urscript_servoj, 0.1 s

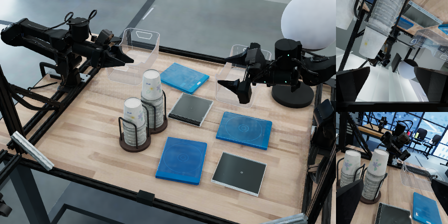R joints 19 53 30 11 21 -13, -52 -131 263, 3 98 -17, 95 2 30, 80. L joints -4 10 4 -1 -4 -27, -9 216 187, -1 -99 -12, 90 5 -44, 80. Camera -977 -293 917, 70 26 -66, 34 -94 0
servoj([0.3276, 0.9267, 0.5297, 0.1936, 0.3590, -0.2318]) # right
rq_move(0) # right
servoj([-0.0784, 0.1760, 0.0675, -0.0095, -0.0713, -0.4680]) # left
rq_move(0) # left

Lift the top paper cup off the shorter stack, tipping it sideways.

servoj([0.3588, 1.0642, 0.6977, 0.1204, 0.3828, -0.2841]) # right
servoj([-0.3419, 0.3620, 0.1248, 0.0488, -0.3181, -0.4306]) # left
